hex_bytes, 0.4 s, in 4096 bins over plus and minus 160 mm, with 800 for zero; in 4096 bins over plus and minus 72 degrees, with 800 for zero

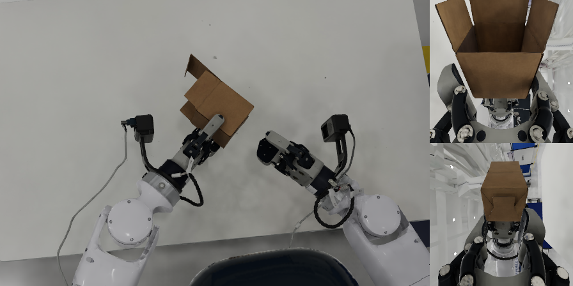R 100 1110 267, -79 -10 60, -16 99 -5, 46. L 2 1095 292, 62 13 78, 15 -99 5, 90. Camera 1297, 0 97 23, 100 0 0

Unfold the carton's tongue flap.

8187FF8E48008008009B78008008007FD8027FD92E
